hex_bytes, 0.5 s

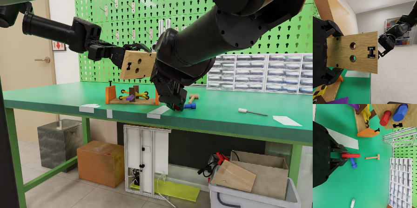R 77 153 736, 26 62 74, 94 0 -33, 21. L -33 11 798, 89 33 -30, -29 94 19, 96. Camera 172, 0 19 98, 100 0 0

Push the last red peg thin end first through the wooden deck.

94E7BB68788A88E669FFF8008008008008008007F3
